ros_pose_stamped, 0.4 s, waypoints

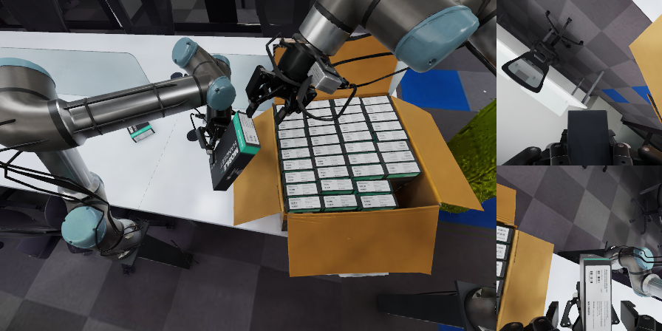R 268 89 493, -27 51 -82, -32 76 57, 71. L 235 217 325, -93 -20 -30, 34 -76 -55, 41. Camera -62 20 879, 46 18 -87, 19 -98 -10
right_pose: {position: {x: 0.2681, y: 0.0886, z: 0.4927}, orientation: {x: 0.195, y: -0.934, z: -0.288, w: 0.085}}
right_gripper: {position: 0.0706}
left_pose: {position: {x: 0.2354, y: 0.2173, z: 0.3248}, orientation: {x: -0.739, y: -0.325, z: 0.578, w: 0.121}}
left_gripper: {position: 0.0408}

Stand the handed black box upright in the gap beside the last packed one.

right_pose: {position: {x: 0.2519, y: 0.1224, z: 0.4571}, orientation: {x: 0.193, y: -0.934, z: -0.290, w: 0.079}}
right_gripper: {position: 0.0714}
left_pose: {position: {x: 0.2356, y: 0.2176, z: 0.3248}, orientation: {x: -0.739, y: -0.326, z: 0.578, w: 0.120}}
left_gripper: {position: 0.0013}
